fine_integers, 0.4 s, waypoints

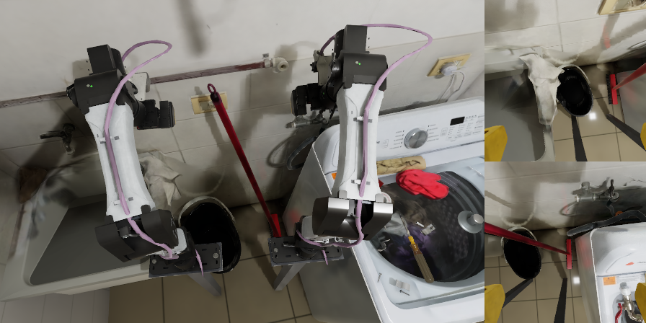R 280 -213 314, 48 3 -88, 3 -100 -2, 94. L 280 218 309, 46 -1 -89, -1 -100 1, 94. Camera -181 6 864, 50 -2 -87, -9 -100 -2
27989,-21337,31392,-30220,-417,-7691,9440,27954,21787,30880,30423,-94,7421,9440

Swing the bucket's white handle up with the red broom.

28598,-19788,28742,-29215,-1712,-8530,9440,27954,21787,30880,30423,-94,7421,9440
